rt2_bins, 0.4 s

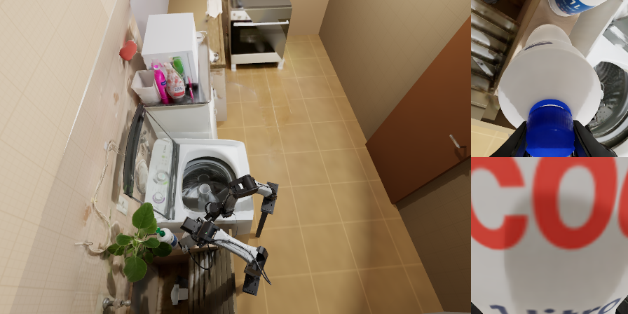R 360 158 617, 40 91 6, 86 -40 33, 77. L 316 173 740, 33 -9 -94, 74 -60 32, 30. Camera 59 395 1939, 14 -50 -85, -96 -27 0

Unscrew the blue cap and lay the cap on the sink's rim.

0 128 128 128 128 129 128 115 126 128 133 91 152 252 217
